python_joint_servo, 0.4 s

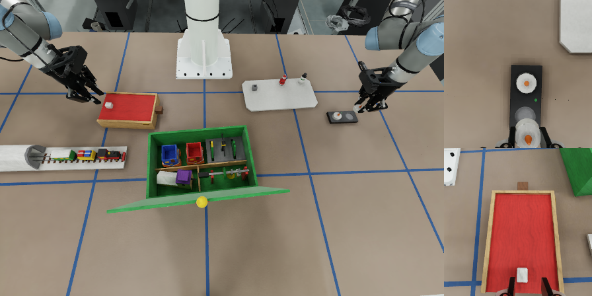R joints 38 -103 115 -43 121 -15, 314 -390 113, 2 33 -94, 100 -6 0, 37. L joints -52 -73 -106 -124 -124 39, 356 627 82, 0 0 -100, -100 -5 0, 34. Camera 804 7 707, -41 7 -91, 6 100 5
right.servo_j([0.657, -1.803, 2.015, -0.754, 2.113, -0.260])
right.gripper.move(0.037)
left.servo_j([-0.914, -1.267, -1.852, -2.162, -2.167, 0.677])
left.gripper.move(0.034)

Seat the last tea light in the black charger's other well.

right.servo_j([0.651, -1.818, 2.012, -0.734, 2.109, -0.255])
right.gripper.move(0.038)
left.gripper.move(0.000)
